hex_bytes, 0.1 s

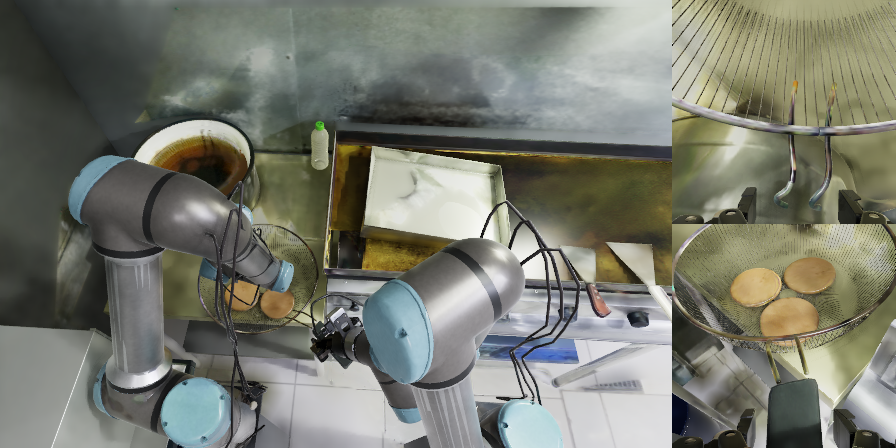R -31 1067 308, -46 81 36, 73 12 67, 59. L -371 1080 654, -45 79 43, -70 0 -72, 61. Camera 1213, 0 86 52, 100 0 0

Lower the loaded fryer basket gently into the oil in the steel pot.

800802805800800800C978037FE7FA800800800C06
